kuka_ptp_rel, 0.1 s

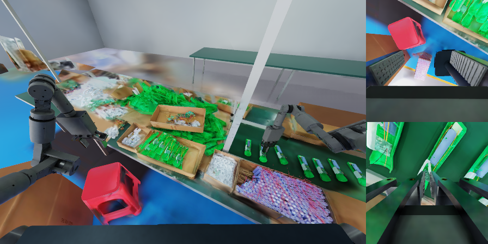R joints -54 60 88 -37 42 90 -19, 573 -572 51, -15 -2 -99, 11 -99 0, 9. L joints 37 80 -91 -110 -54 148 -54, 432 416 295, 2 -2 -100, -3 -100 2, 81. Torso joints 154. Base. Camera 56 0 774, 75 0 -66, -1 -100 -1

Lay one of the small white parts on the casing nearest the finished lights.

R: PTP_REL {A1 -0.24, A2 -0.04, A3 -0.50, A4 -0.28, A5 0.19, A6 -0.53, A7 -2.77}
R: GRIP(8.8)
